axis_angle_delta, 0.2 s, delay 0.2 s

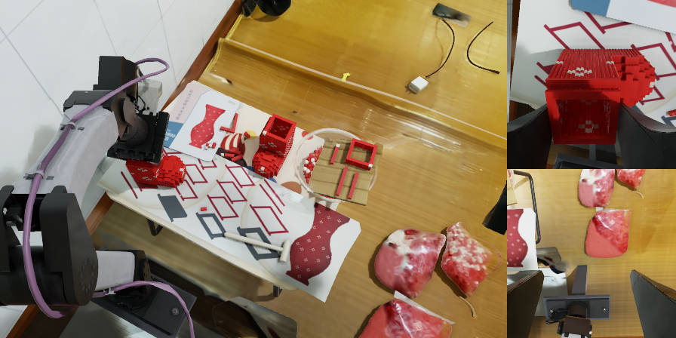R 277 -279 312, 50 -2 -86, -3 -100 0, 87. L 231 342 82, 33 12 -94, 30 -95 -2, 55. Camera -20 -21 800, 41 18 -89, 44 -90 1

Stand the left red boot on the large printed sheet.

right position: 0.0 0.0 0.0; rotation: 0.19 -0.84 -0.50 0.1
left position: -0.3 -0.2 -0.4; rotation: -0.94 0.34 -0.07 1.0; gripper: 4.2
